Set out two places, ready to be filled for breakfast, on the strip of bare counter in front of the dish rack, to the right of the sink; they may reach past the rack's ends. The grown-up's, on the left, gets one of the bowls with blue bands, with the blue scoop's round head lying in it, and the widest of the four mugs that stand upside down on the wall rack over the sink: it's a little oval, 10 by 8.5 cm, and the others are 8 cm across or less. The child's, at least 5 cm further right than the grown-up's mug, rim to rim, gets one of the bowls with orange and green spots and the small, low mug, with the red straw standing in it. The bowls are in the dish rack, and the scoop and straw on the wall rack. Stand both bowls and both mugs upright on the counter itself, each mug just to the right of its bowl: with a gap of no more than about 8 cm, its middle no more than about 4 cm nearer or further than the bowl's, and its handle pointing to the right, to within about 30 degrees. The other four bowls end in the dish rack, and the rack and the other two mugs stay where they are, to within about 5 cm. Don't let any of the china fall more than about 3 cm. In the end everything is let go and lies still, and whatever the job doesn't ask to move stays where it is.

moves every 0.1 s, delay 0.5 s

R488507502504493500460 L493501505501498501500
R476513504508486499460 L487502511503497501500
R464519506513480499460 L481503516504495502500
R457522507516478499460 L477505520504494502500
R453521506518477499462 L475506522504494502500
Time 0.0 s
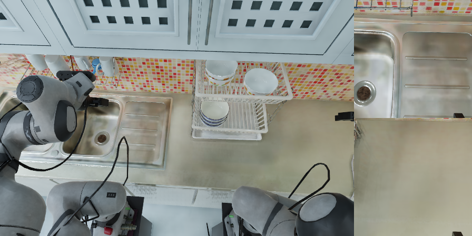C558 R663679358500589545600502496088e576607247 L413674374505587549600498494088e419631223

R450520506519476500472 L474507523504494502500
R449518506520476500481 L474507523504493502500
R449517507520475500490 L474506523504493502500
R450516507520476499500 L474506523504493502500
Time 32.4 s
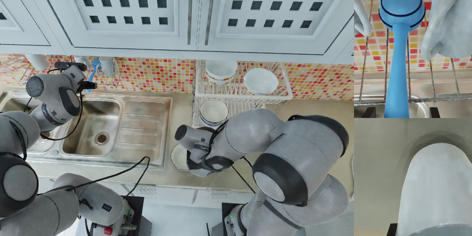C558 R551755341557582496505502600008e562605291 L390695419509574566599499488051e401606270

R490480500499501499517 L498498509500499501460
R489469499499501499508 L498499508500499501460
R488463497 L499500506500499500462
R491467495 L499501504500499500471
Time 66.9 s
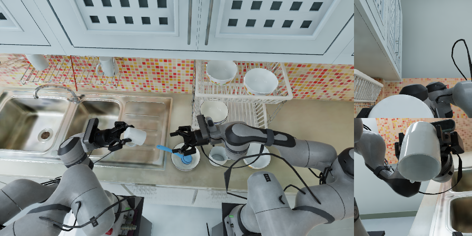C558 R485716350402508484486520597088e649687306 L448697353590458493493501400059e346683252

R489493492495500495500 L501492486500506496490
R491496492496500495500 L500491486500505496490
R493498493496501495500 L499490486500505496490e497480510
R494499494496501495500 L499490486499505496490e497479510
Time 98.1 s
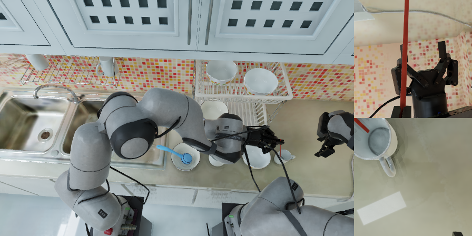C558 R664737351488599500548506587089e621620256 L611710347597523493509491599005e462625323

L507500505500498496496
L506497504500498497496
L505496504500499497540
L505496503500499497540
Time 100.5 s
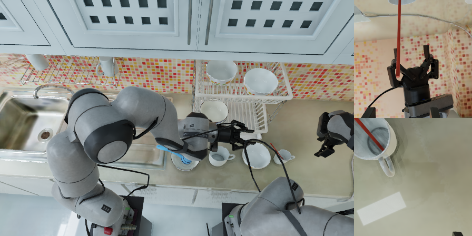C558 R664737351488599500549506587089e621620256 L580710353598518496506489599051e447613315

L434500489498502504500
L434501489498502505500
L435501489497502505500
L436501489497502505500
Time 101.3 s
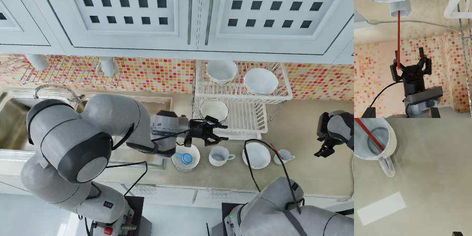C558 R664737351488599500549506587089e621620256 L550708358598520496506488599051e436605301

L439503488497501505500
L439503487496501505500
L440504487496501504500
L441504486496501504500
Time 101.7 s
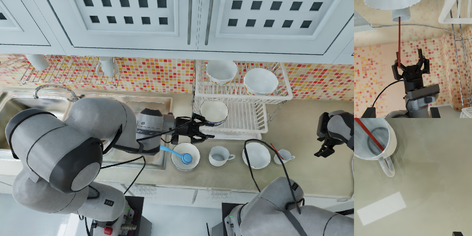C558 R664737351488599500549506587089e621620256 L535707360598520496507487599051e431604294

L444504487496501504500
L451505486496501504500
L458505485496502504500
L471505484495502504500
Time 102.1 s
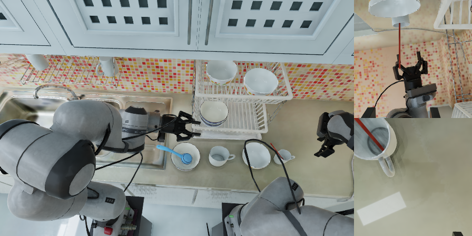C558 R664737351488599500549506587089e621620256 L520706362598522496507486599051e428603289

L476506483495502504500
L479506483495502504500
L479506483495502503500
L479506484495501503500
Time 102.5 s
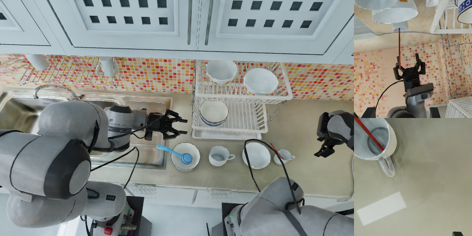C558 R664737351488599500549506587089e621620256 L506705364597522497507486599051e425602286

L480506484495501503500
L482506484495501503500
L483506483495501503500
L483506483495501503500
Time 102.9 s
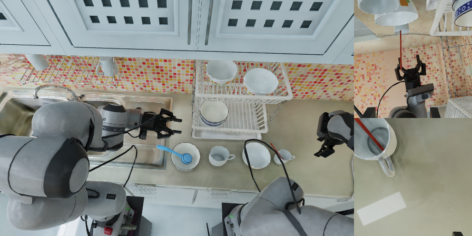C558 R664737351488599500549506587089e621620256 L500705364597523496507485599051e424602285

L486506483495502503500
L489506483495502503500
L491507483495502503500
L493507483495502503500
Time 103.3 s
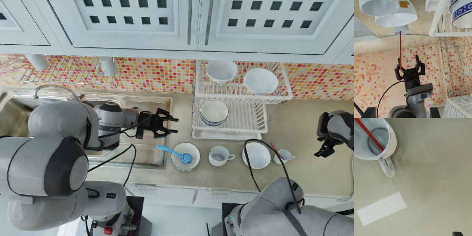C558 R664737351488599500549506587089e621620256 L497705365597523497507485599051e424602285

L493507483495501503500
L493506483495501503500
L494505486496501503500
L496503490498501502500
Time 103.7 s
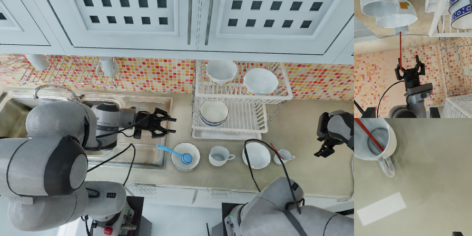C558 R664737351488599500549506587088e621620255 L495705365597523497507485599051e423602285

L499501494
L501501497
hold
hold
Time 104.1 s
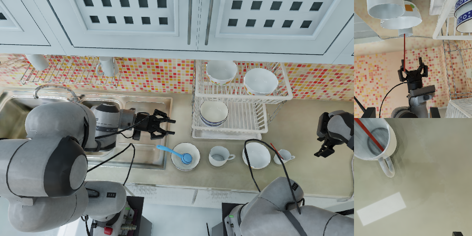C558 R664737351488599500549506587088e621620255 L493706363597524495508488599051e423602284

L501501502
L500501503
L500500503
L500500503
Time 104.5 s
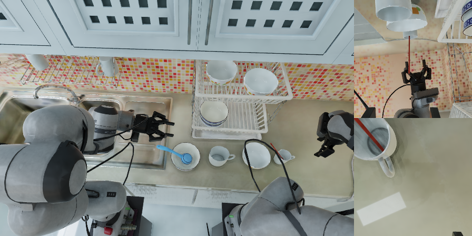C558 R664737351488599500549506587088e621620255 L492706361596526494509490599051e424602281

L500500502
L501500502
L501500502
L501500502
L501500502
L501500502
L501501502
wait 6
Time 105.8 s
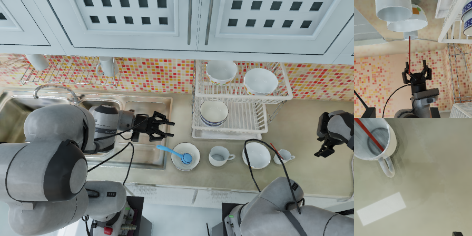C558 R664737351488599500549506587088e621620255 L492706361596526494509490599051e424602282

done
